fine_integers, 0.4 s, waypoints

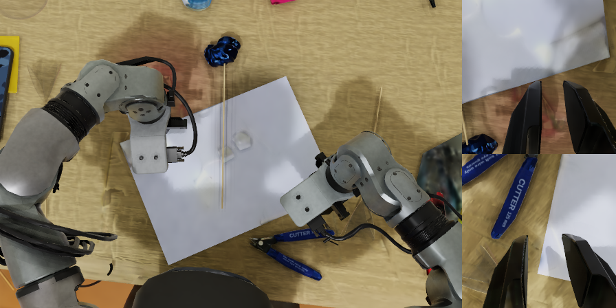R 209 -137 61, -31 15 -94, 75 65 -14, 26. L 289 127 60, -10 -1 -100, -17 98 1, 17. Camera 147 15 848, 15 -2 -99, 14 -99 4
20871,-13682,6105,-11884,-25255,-121,2604,28908,12715,5952,2677,-30328,-29,1750

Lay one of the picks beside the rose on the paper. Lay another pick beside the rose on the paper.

25951,-18492,5645,-5603,-28339,4451,2030,25709,23646,5862,2463,-30415,147,2242
